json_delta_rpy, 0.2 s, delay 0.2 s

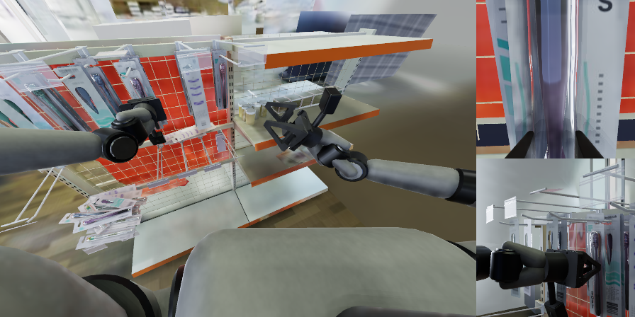R 378 -16 1071, 15 90 41, 99 -17 0, 89. L 528 369 1030, 90 43 -10, -43 90 0, 19. Base. Camera 64 61 1244, 69 0 -72, -1 -100 0

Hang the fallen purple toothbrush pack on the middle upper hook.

{"left": {"position": {"x": -0.7, "y": -0.1, "z": -0.1}, "grip": 0.15}}
